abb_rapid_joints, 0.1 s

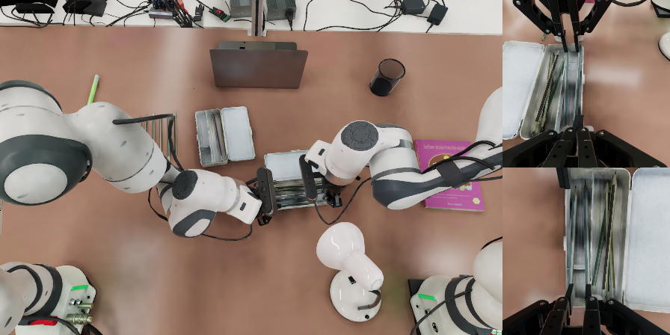R joints -37 45 76 -144 -67 131 -8, 292 -210 51, -1 -1 -100, 98 17 -1, 18. L joints -37 41 -26 -134 6 208 26, 252 -65 39, 9 -66 -75, -99 -13 -1, 0. Camera -23 14 965, 39 0 -92, 3 -100 1
T_ROB_R: MoveAbsJ [-36.9,45.2,76.2,-143.7,-67.3,130.8,-7.7], vmax, fine, tool0;
T_ROB_R: g_MoveTo 18.1;
T_ROB_L: MoveAbsJ [-36.8,41.0,-25.8,-133.7,5.9,208.2,25.5], vmax, fine, tool0;
T_ROB_L: g_MoveTo 0.0;

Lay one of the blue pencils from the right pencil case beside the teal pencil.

T_ROB_R: MoveAbsJ [-34.0,46.2,73.2,-141.7,-69.0,131.8,-7.2], vmax, fine, tool0;
T_ROB_R: g_MoveTo 17.7;
T_ROB_L: MoveAbsJ [-36.6,41.6,-25.9,-133.7,6.1,207.7,25.4], vmax, fine, tool0;
T_ROB_L: g_MoveTo 0.3;
